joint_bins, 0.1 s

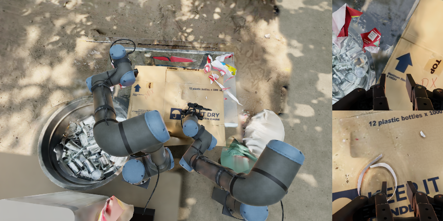R joints -21 -112 -124 -20 58 63, 446 94 44, 57 0 -82, 1 -100 1, 31. L joints -52 -102 -107 -61 90 0, 500 524 125, 0 -1 -100, 61 -79 0, 32. Camera 53 148 1246, 28 9 -96, 29 -96 0

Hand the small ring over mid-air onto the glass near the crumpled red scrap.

127 126 129 131 128 127 93 128 128 128 128 128 128 93
